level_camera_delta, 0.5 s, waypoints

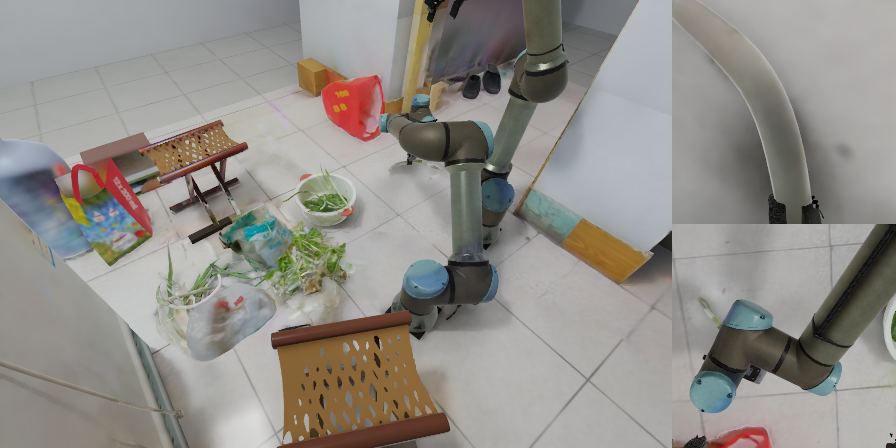R 313 316 1112, -10 98 18, -87 0 -50, 87. L 354 976 1285, 0 100 -1, -3 1 100, 9. Camera 1014, 0 74 67, 100 0 0

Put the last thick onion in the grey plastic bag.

R500500500500500500501 L500447501500500500499
